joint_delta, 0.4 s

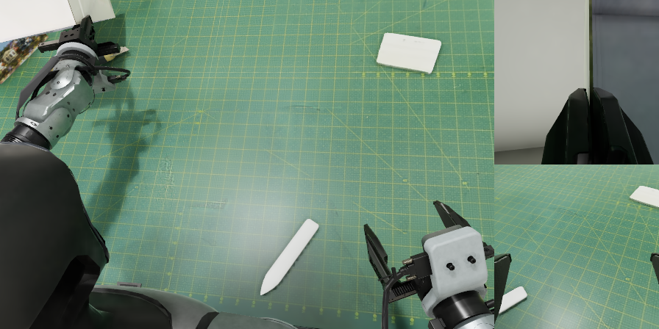R joints 20 -20 -63 -36 35 38 70, 172 -276 167, 87 40 -28, 39 -92 -7, 82. L joints -74 49 -62 38 97 4 -29, 501 237 160, 96 23 -18, -23 97 0, 2. Camera 8 -199 694, 39 20 -90, 11 -98 -17

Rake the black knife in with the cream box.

L544466496536517551516498
